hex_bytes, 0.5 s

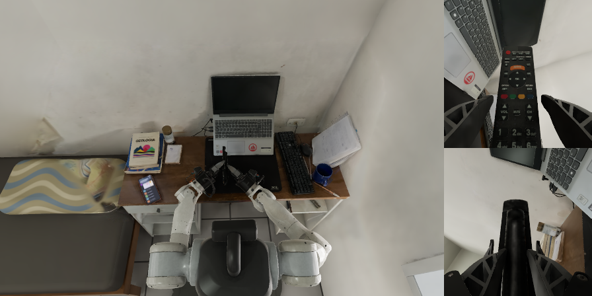R 26 1088 620, -72 -24 66, -1 94 33, 28. L 4 1082 635, 73 -22 65, 1 -94 -33, 62. Camera 1239, 0 83 56, 100 0 0

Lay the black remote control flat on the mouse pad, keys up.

8037FC800800800800C537FD7FD80F8008008009CD
